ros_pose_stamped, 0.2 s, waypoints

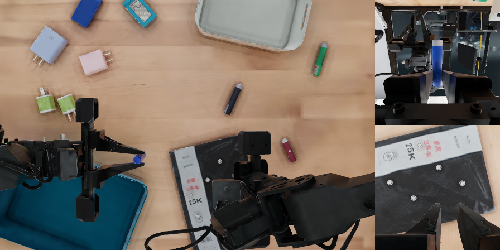R -129 -97 88, 0 27 -96, 100 -1 0, 16. L -76 70 176, -1 -100 -3, 100 -1 0, 14. Camera 4 -3 858, -4 -1 -100, -1 -100 1
right_pose: {position: {x: -0.1293, y: -0.0974, z: 0.0877}, orientation: {x: -0.705, y: -0.696, z: -0.097, w: 0.099}}
right_gripper: {position: 0.0157}
left_pose: {position: {x: -0.0761, y: 0.0700, z: 0.1761}, orientation: {x: 0.510, y: 0.504, z: -0.495, w: 0.491}}
left_gripper: {position: 0.0137}

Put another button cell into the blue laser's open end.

right_pose: {position: {x: -0.1367, y: -0.1157, z: 0.0659}, orientation: {x: -0.705, y: -0.696, z: -0.094, w: 0.098}}
right_gripper: {position: 0.0158}
left_pose: {position: {x: -0.0759, y: 0.0706, z: 0.1758}, orientation: {x: 0.508, y: 0.504, z: -0.497, w: 0.490}}
left_gripper: {position: 0.0000}
